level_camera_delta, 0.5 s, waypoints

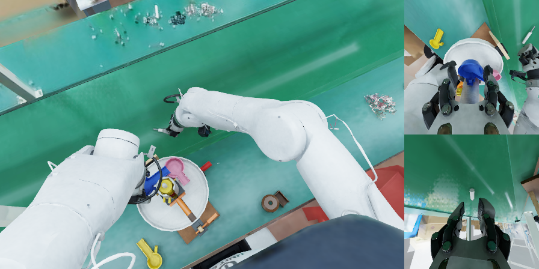R -121 868 326, -41 91 8, -19 0 -98, 30. L -164 684 82, -2 100 -8, 8 8 99, 57. Camera 910, 0 95 33, 100 0 0

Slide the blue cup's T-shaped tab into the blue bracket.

R500500500500500500501 L500516499500500500459
